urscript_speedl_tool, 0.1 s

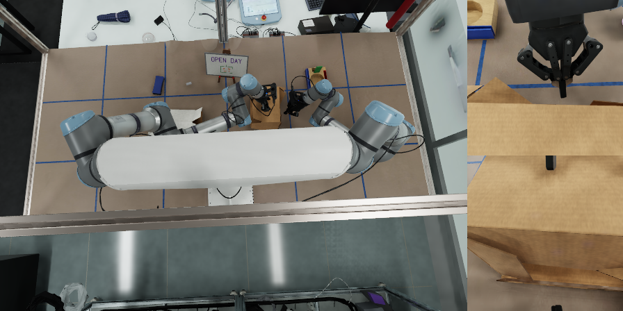R 309 1586 630, -53 83 -16, -12 11 99, 0. L 194 1500 650, 44 90 0, 0 0 -100, 61. Camera 1645, -1 98 22, 100 1 0

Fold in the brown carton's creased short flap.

speedl(in_tool([-0.045, 0.153, -0.092, -0.61, 0.31, 0.08]), a=5) # right
rq_move(255) # right
speedl(in_tool([0.000, 0.000, 0.000, 0.00, 0.00, 0.00]), a=5) # left
rq_move(79) # left
